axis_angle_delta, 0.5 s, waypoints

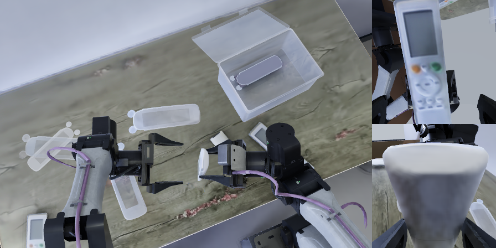R 226 -73 204, 41 87 -27, 91 -40 9, 51. L 257 -15 181, -31 -92 -24, 91 -36 20, 83. Camera 72 38 1047, 29 -12 -95, -37 -93 0

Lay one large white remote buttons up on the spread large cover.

right position: 0.2 0.8 2.2; rotation: 0.22 -0.95 0.23 6.5; gripper: 4.8
left position: 0.0 0.0 -0.1; rotation: 0.37 -0.49 -0.79 0.8; gripper: 8.3
